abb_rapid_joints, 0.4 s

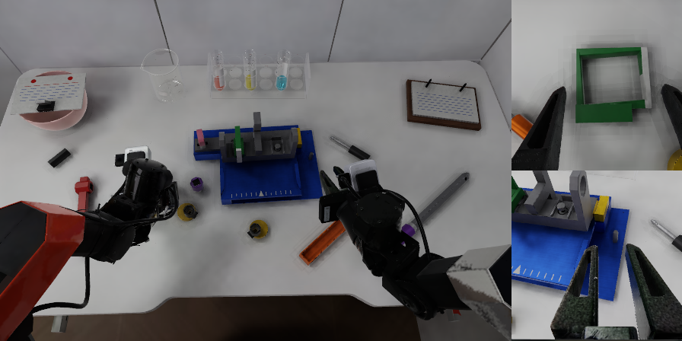R joints 38 103 -26 -59 -20 9, 359 -124 112, 90 26 -34, 28 -96 0, 20. L joints -23 112 -40 -23 20 -23, 377 221 18, 69 7 -72, 11 -99 1, 72. Camera 68 17 696, 46 -1 -89, -1 -100 0
T_ROB_R: MoveAbsJ [38.0,103.0,-25.7,-58.9,-20.2,8.6], vmax, fine, tool0;
T_ROB_R: g_MoveTo 19.9;
T_ROB_L: MoveAbsJ [-23.1,111.8,-40.3,-23.4,20.3,-23.2], vmax, fine, tool0;
T_ROB_L: g_MoveTo 71.8;

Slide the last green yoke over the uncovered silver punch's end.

T_ROB_L: MoveAbsJ [-22.5,113.2,-40.0,-24.8,19.4,-22.5], vmax, fine, tool0;
T_ROB_L: g_MoveTo 44.5;
